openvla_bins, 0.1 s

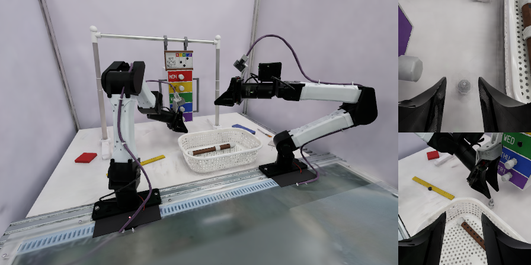R 80 -130 739, -94 -8 34, 35 -32 88, 44. L -75 -22 950, 84 19 51, 42 36 -83, 39. Camera 456, 0 -91 -40

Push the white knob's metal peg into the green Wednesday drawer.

128 128 127 128 126 129 127 128 128 128 128 128 128 113
